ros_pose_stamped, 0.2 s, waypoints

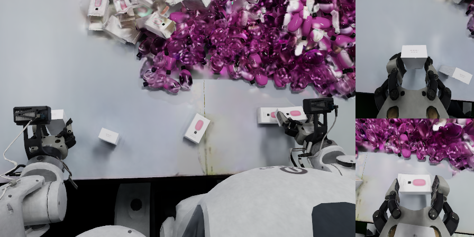R 281 -245 91, 77 6 -64, 8 -100 0, 86. L 251 413 91, 72 5 -69, 7 -100 0, 51. Camera 147 212 852, 15 -15 -98, -3 -99 14
right_pose: {position: {x: 0.2812, y: -0.2455, z: 0.0912}, orientation: {x: -0.905, y: -0.037, z: -0.424, w: 0.016}}
right_gripper: {position: 0.0863}
left_pose: {position: {x: 0.2509, y: 0.4134, z: 0.0909}, orientation: {x: -0.920, y: -0.031, z: -0.391, w: 0.015}}
left_gripper: {position: 0.0508}

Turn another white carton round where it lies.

right_pose: {position: {x: 0.2855, y: -0.2356, z: 0.0882}, orientation: {x: -0.879, y: -0.028, z: -0.475, w: 0.014}}
right_gripper: {position: 0.0835}
left_pose: {position: {x: 0.2499, y: 0.4137, z: 0.0838}, orientation: {x: -0.897, y: 0.021, z: -0.442, w: -0.009}}
left_gripper: {position: 0.0487}
